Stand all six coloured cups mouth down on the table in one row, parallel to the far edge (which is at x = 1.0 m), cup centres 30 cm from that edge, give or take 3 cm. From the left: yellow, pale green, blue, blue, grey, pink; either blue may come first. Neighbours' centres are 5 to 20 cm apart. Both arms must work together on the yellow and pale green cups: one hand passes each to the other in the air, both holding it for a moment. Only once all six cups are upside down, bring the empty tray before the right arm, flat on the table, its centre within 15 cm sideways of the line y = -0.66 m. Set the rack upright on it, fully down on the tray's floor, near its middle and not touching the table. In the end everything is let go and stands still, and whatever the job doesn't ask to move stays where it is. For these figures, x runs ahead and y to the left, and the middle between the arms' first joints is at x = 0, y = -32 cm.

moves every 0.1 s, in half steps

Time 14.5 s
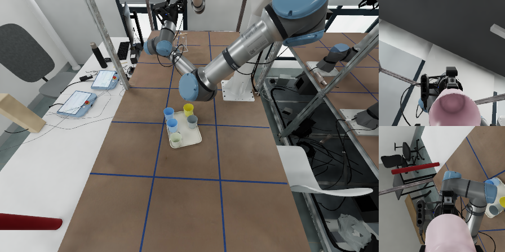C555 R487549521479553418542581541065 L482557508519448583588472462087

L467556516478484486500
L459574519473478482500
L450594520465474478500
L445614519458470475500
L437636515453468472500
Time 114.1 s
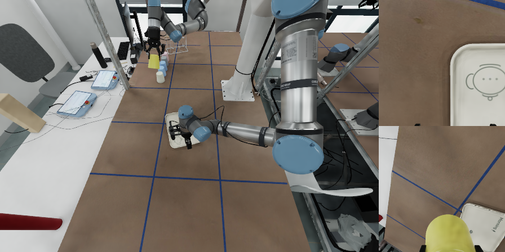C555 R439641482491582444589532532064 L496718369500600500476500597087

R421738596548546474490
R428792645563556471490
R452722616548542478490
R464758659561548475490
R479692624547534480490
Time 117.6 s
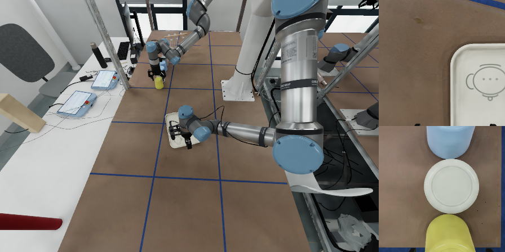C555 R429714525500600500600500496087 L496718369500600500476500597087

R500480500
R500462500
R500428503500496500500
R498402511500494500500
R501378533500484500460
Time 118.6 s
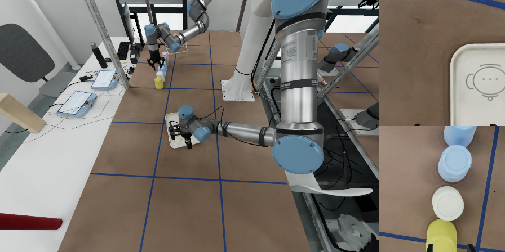C555 R431689536500600500599500513047 L496718369500600500476500597087

R527404637500462500485
R527414633500464500485
R522430612500470500500
R518442592500476500500
R511460565500484500500
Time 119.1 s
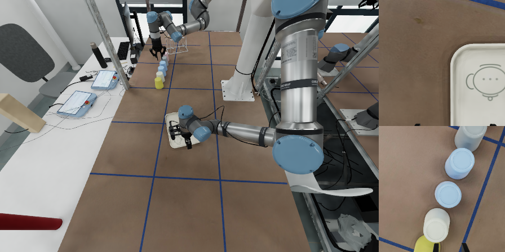C555 R435677553500600500595500530033 L496718369500600500476500597087

R507474541500490500500
R503486525
R501492516
R500496510
R500496507
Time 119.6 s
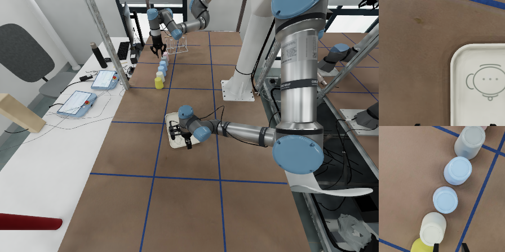C555 R436675557500600500594500534033 L496718369500600500476500597087

R499498506
R501498504
hold
hold
hold
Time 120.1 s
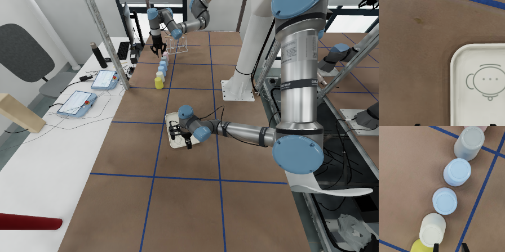C555 R436674558500600500594500534033 L496718369500600500476500597087

hold
R498502501
R498502511500496500500
R495506528500490500500
R493508549500484500500
R490510573500476500500
R488512594502470499500
R488514616502464499500
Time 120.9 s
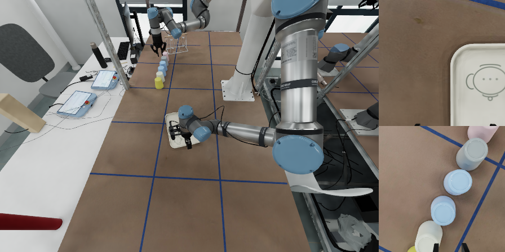C555 R435675564500600500591500540033 L496718369500600500476500597087

R489516634503458500500
R491518652503452500500
R495518667502446499500
R499518681502442499500
R503516693502438499500
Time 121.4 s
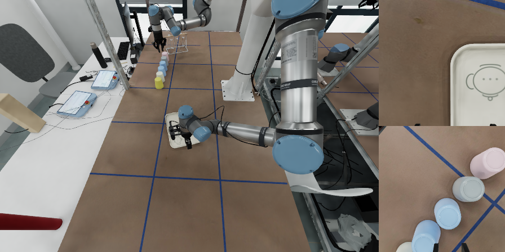C555 R433678589500600502577499563033 L496718369500600500476500597087

R509514701502436499500
R516512708502434499500
R524510713500432497500
R532510714499430498500
R541508713499430498500
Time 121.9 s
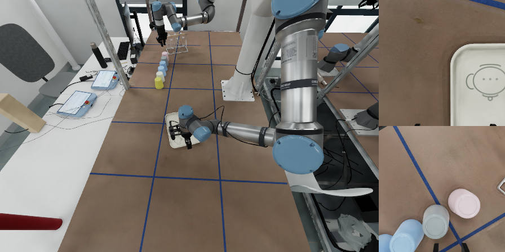C555 R436680620501600502551498586033 L496718369500600500476500597087

R549506710499430498500
R554504704499430498500
R560502697499430498500
R564502690497432500500
R567500680497434500500
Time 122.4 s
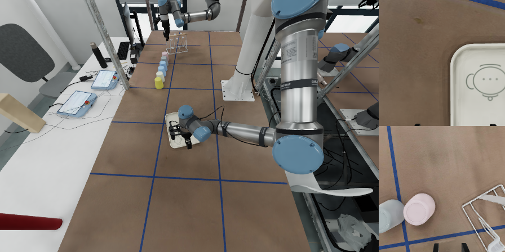C555 R444681651501600502518498598033 L496718369500600500476500597087

R571500668497438500500
R571498655497440500500
R571498641497444500500
R568498626498450501500
R562498610498454501500
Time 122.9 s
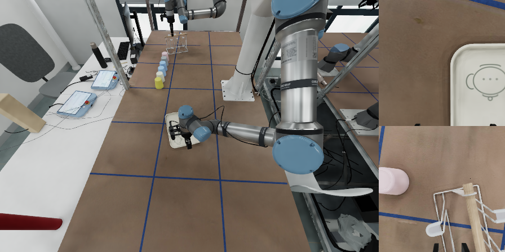C555 R453681672501600501490499599033 L496718369500600500476500597087

R556498595498460501500
R548498579498466501500
R538500561498474501500
R528500544498480501500
R518500526500488500500
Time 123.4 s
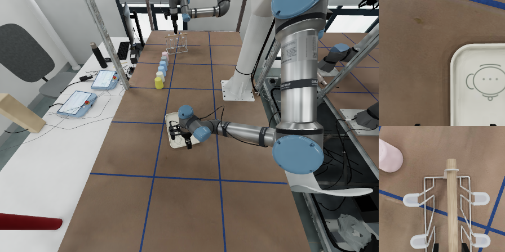C555 R461680685500600500472500596033 L496718369500600500476500597087

R510500515500492500500
R505500507
hold
hold
hold
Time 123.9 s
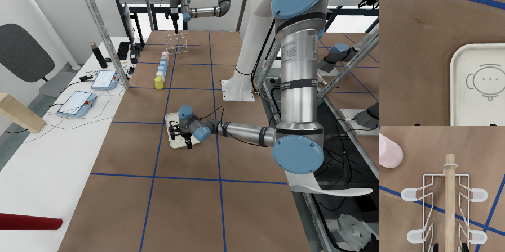C555 R462680687500600500469500595033 L496718369500600500476500597087

hold
L500512500500500500460
L500524500500500500460
L500532500500500500460
L500536500
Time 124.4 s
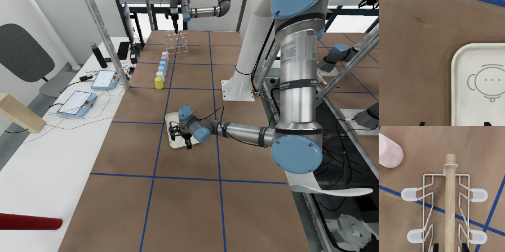C555 R462680687500600500469500595033 L496720369500600500475500597068

L500536500500500500460
L500532500500500500467
L501530502500500500480
L500522503500500500480
L500518503500500500488
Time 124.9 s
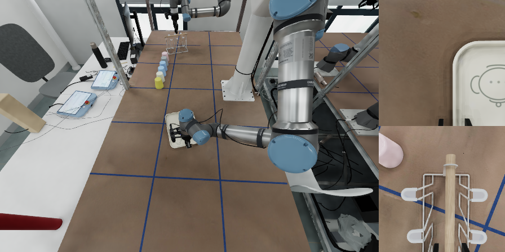C555 R462680687500600500469500595033 L496724368500600500475500597029

L500512503500500500469
L500508503500500500472
L500504503500500500472
L501500502500500500472
L501496502500500500483
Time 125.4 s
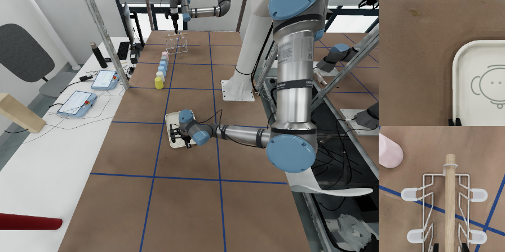C555 R462680687500600500469500595033 L496726369500600500475500597006

L500494500500500500494
L500478507500500500494
L500462514500500500494
L500444539509500503494
L500432563518500505494
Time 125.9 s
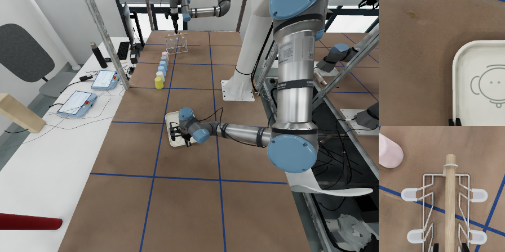C555 R462680687500600500469500595033 L496723370500600500475500597005

L501420592527500508494
L501414616537500511495
L501410631542500512495
L501406641545500512495
L501406645540502509495
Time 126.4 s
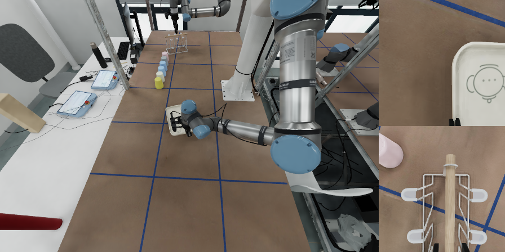C555 R462680687500600500469500595033 L496710388495598519476480595004

L502404647532504507495
L501406648522508504496
L502406650514512502496
L503412641508512501496
L504418631506514501496
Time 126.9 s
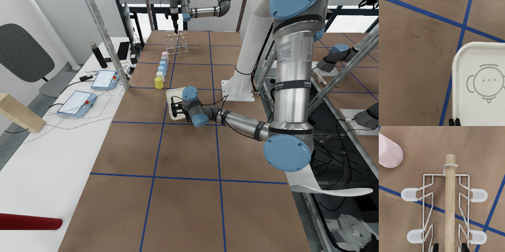C555 R462680687500600500469500595033 L496698408493595530479469593004

L503430610503512500496
L503442588500510500496
L503460561500506500496
L502474538
L502486520
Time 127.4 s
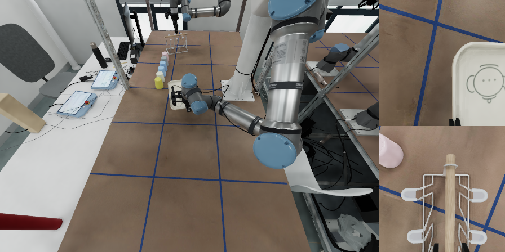C555 R462680687500600500469500595032 L496689422495595531484468594004

L502492510
L502496506
L501496504
hold
hold
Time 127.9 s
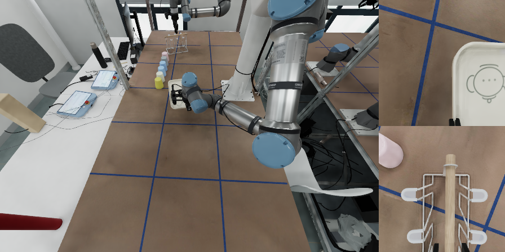C555 R462680687500600500469500595032 L496688423495595531484468594004

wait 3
L496506505
L483522529500502500496
L468546566500506500496
L451576615500508500496
L438600670498510501496
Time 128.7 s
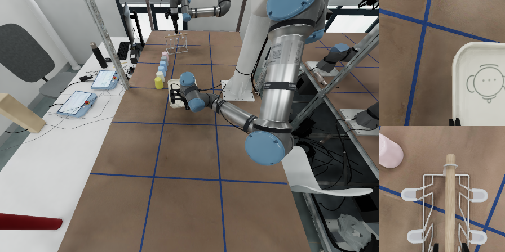C555 R462680687500600500469500595032 L493693430495595531486468594004

L432616725497512500496
L449594689497510500496
L456598728497512500496
L469596767499514498496
L481576721500510500496
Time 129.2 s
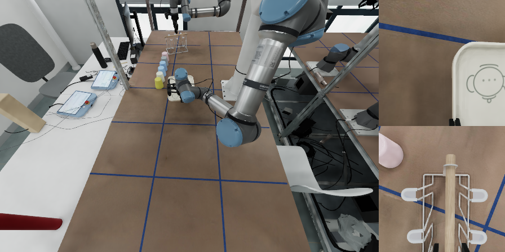C555 R462680687500600500469500595032 L485708462497595531492469595004

L492574764500512500496
L499550698500508500496
L514548741500510500496
L531540778500512500496
L530530728500510500496
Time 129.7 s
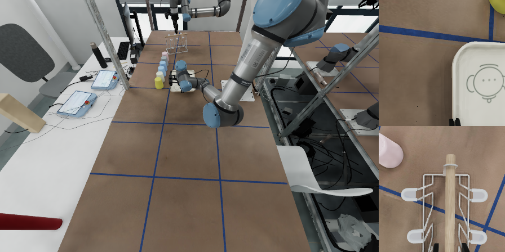C555 R462680687500600500469500595032 L485716498499595531498469595004

L545522754502510499496
L558510755502510499496
L549504700502508499496
L555496698500508500496
L554490672500506500496
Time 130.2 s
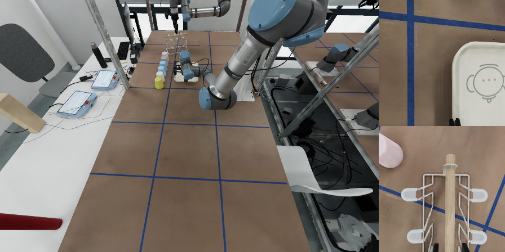C555 R462680687500600500469500595032 L491718530500595532502468595004

L546490639
L534492598
L522496560
L512498531
L506500515
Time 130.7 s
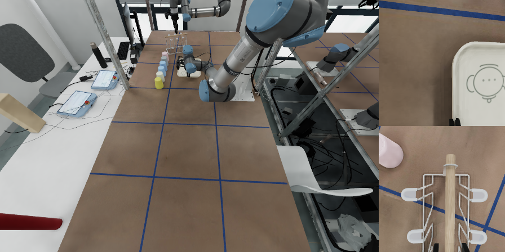C555 R462680687500600500469500595032 L497717547501595531504469595004

L502500506
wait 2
L498502494
L498502494
L498500494
L498500494
L499500496
